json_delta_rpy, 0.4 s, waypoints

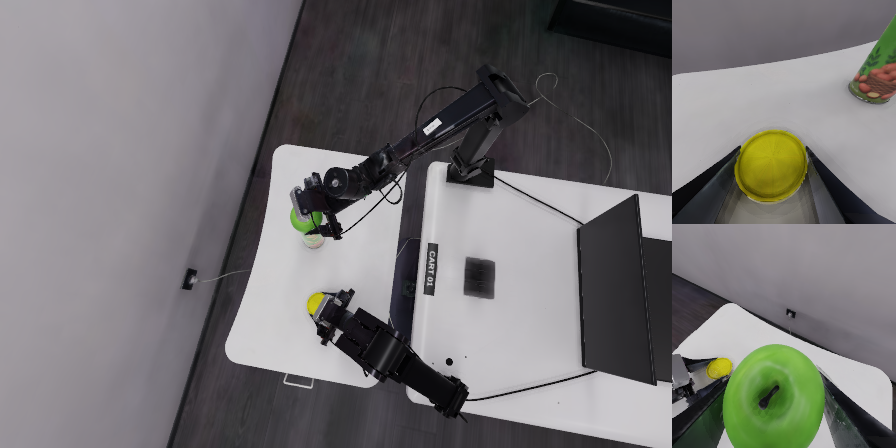R 413 -47 234, 69 36 -63, 47 -88 1, 77. L 352 151 19, 82 -30 -48, -35 -94 -1, 70. Camera 295 157 978, 5 -26 -96, -99 -17 -1

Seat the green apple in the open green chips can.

{"right": {"position": {"x": -1.8, "y": 1.8, "z": -10.5}, "rotation": {"roll": 0.4, "pitch": 0.1, "yaw": 0.6}, "grip": 0.76}, "left": {"position": {"x": -2.6, "y": 0.2, "z": -1.1}, "rotation": {"roll": -0.1, "pitch": 0.1, "yaw": -0.2}, "grip": 0.68}}
